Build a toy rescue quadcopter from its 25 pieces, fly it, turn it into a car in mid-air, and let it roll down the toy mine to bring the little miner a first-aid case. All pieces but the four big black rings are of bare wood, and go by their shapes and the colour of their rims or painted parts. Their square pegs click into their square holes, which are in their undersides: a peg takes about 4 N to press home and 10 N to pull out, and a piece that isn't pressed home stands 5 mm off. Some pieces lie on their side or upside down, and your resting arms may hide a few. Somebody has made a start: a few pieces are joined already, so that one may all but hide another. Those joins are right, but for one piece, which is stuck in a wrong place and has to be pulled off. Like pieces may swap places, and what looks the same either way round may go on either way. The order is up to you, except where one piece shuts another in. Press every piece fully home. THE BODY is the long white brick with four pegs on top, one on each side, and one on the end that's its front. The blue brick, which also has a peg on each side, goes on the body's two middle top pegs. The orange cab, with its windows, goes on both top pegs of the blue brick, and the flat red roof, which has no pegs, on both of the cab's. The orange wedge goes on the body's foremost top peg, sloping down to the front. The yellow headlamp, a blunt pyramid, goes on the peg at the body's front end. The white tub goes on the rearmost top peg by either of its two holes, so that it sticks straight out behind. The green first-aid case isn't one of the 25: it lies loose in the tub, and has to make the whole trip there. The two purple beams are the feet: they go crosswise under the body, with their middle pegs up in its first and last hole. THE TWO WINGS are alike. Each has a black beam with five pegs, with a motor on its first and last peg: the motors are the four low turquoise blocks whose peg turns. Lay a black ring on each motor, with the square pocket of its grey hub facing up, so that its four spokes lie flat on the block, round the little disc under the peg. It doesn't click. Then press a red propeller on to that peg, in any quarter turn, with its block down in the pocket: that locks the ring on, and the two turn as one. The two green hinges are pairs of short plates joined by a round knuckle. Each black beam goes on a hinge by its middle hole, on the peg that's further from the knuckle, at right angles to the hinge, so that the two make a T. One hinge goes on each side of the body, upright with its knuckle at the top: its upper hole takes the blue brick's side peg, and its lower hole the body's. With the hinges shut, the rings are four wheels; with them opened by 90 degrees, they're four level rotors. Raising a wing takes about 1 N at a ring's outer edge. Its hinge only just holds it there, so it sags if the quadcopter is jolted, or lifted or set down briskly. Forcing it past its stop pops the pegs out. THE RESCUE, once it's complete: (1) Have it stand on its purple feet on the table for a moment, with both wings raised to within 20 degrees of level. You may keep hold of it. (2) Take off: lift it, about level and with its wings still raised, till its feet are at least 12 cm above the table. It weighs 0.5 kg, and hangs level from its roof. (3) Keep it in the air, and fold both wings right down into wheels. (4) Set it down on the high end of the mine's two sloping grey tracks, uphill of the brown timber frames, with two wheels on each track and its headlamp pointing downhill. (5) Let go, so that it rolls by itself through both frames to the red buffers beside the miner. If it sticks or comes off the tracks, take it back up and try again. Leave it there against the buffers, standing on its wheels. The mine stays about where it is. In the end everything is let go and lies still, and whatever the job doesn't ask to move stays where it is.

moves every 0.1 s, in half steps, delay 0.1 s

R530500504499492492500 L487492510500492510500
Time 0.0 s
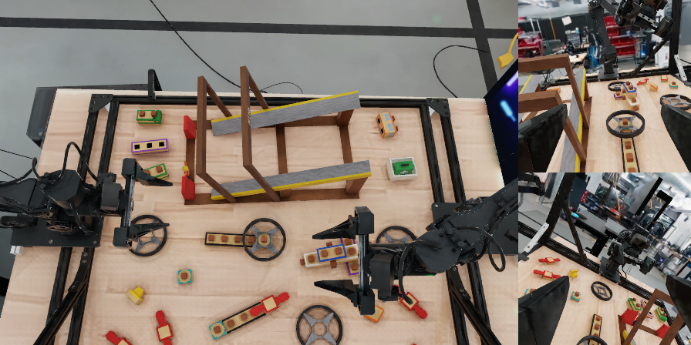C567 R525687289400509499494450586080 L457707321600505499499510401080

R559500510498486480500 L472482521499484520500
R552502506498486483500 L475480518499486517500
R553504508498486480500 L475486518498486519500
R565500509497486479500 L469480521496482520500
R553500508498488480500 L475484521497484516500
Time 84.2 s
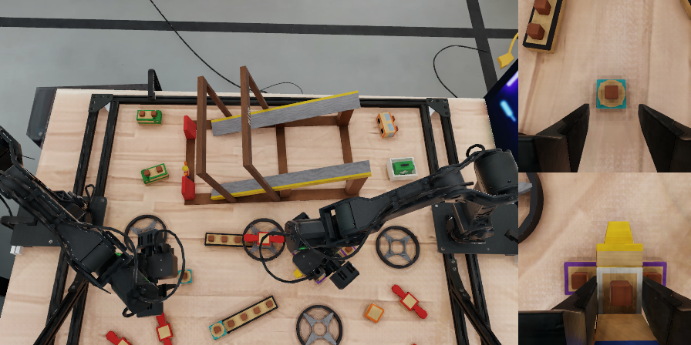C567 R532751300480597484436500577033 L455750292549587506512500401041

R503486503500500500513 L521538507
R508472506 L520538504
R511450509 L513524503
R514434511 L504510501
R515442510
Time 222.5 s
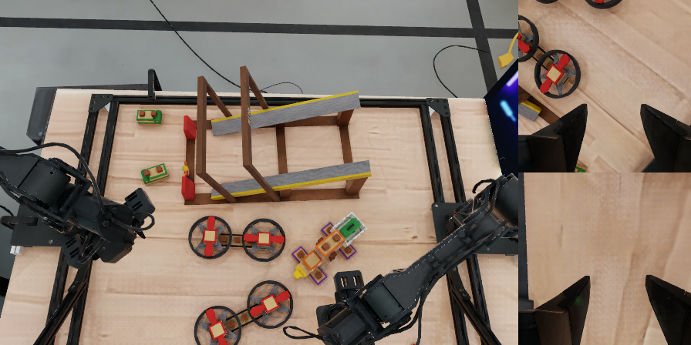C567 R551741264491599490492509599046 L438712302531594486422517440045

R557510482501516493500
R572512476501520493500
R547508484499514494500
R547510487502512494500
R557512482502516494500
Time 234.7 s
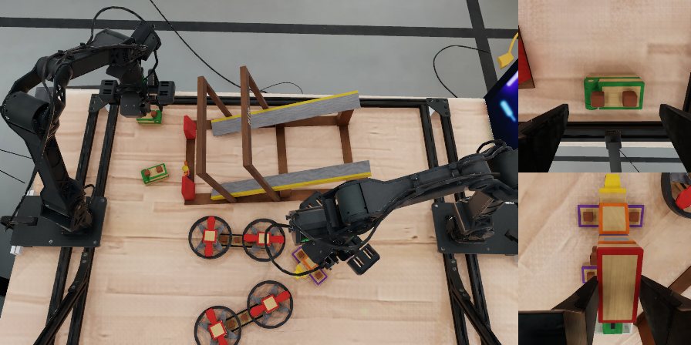C567 R541728308500600501436499577031 L426743400500600500400500501077

R504518501
R504512501
R504510501
R503506503
R502498501
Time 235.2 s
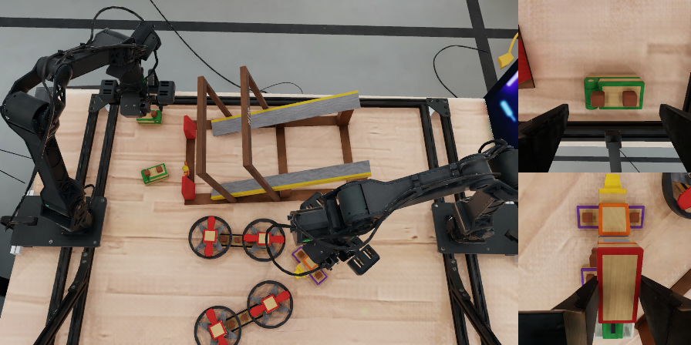C567 R541729308498600500437499577031 L426743400500600500400500501077

R498490499
R497492500
hold
hold
hold
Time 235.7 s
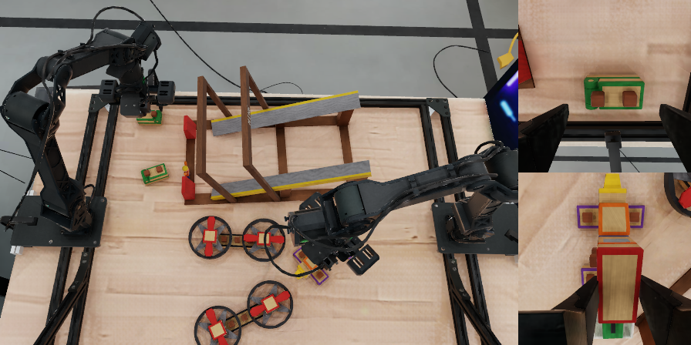C567 R542729307501600501436500577031 L426743400500600500400500501077

R500498500500500503516 L500518500
R500498500500500503516 L499538502
R502494501500502500513 L498548499
R502488501 L500546500
R500464500 L500546500
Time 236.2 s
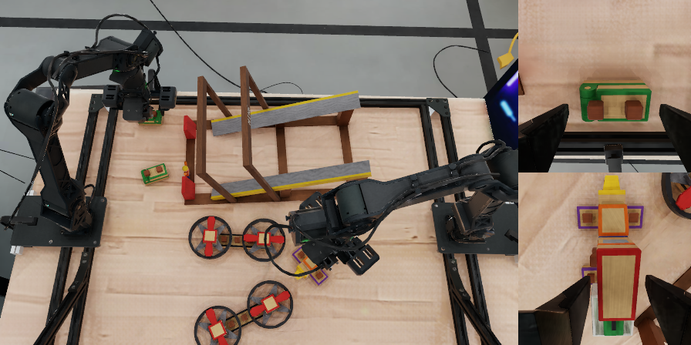C567 R541727307500600501437500577045 L426751400500600500400500501077

R502446501 L497548500
R502462501 L500528500
R502488501 L500510497
L502500501500498500467
L500502500500498500467
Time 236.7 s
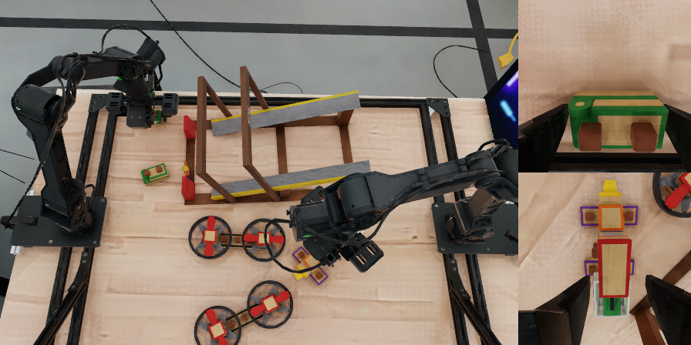C567 R541721307500600501437500578045 L426757400500600500400500500067

L500500500500500500478
L500500500500500500482
L498500499500500500482
L500500500500500500482
L501478496
L501454493
L507454469500494500490
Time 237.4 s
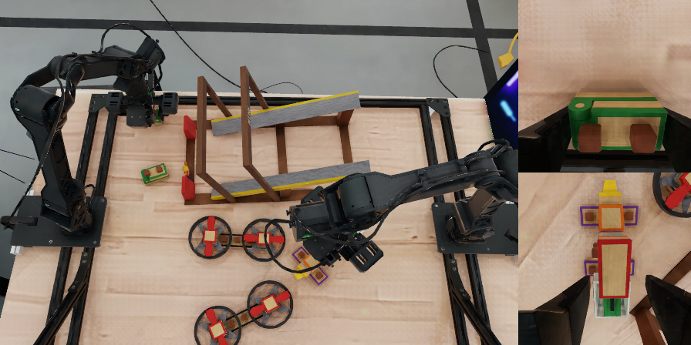C567 R541721308500600501437500578045 L426755400500600501400500500063

L513468443500490500490
L516478433500488500490
L512480432500488500490
L515480432500488500490
L515480429498490499490
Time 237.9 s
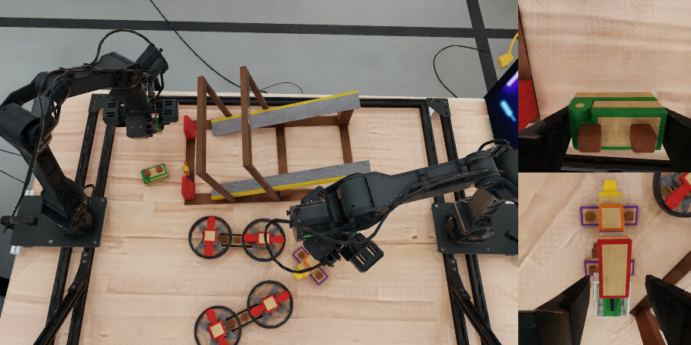C567 R541721307500600501437500578045 L429746385500600501400500491063

L509488458498494499490
L509488455498494499490
L512482442500490500490
L516480427500488500490
L509488458500492500490
